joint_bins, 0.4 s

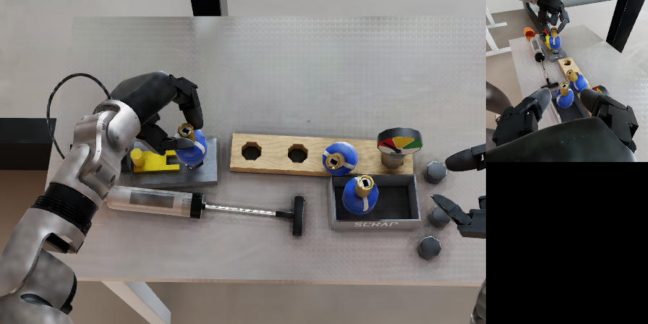R joints -1 -17 -28 -32 -25 49 43, 269 -219 185, 39 82 -42, 90 -43 0, 37, tips -13 59 129, -14 105 127, -47 42 59. L joints -46 37 -40 27 4 13 -18, 367 98 112, -23 -55 -80, 95 -32 -5, 19, tips 5 71 123, 7 97 130, 45 42 56. Camera 8 -4 865, 39 4 -92, 2 -100 -3

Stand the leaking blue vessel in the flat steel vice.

128 128 128 128 128 128 128 113 128 128 128 128 128 128 128 128 128 128 126 127 133 129 125 130 4 128 128 128 128 128 128 128 128 128
